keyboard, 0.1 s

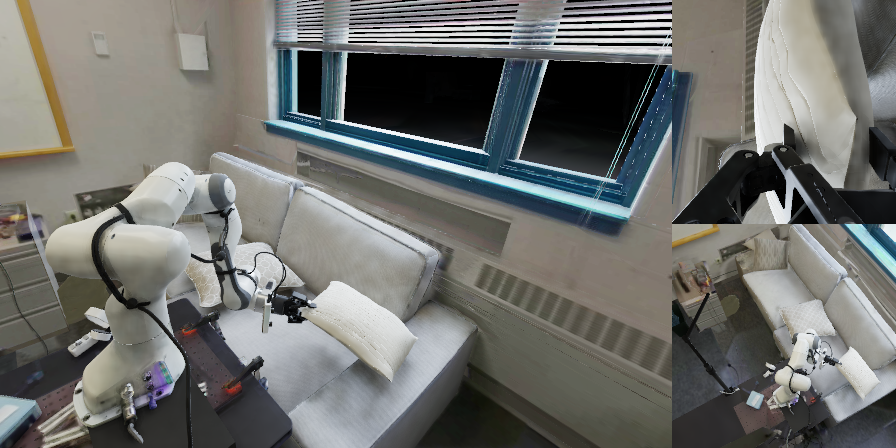R -41 844 959, 99 11 -11, -11 99 2, 52. Camera 1058, 2 44 90, 100 -5 0

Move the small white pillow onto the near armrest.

> d10 f1 s6 x39
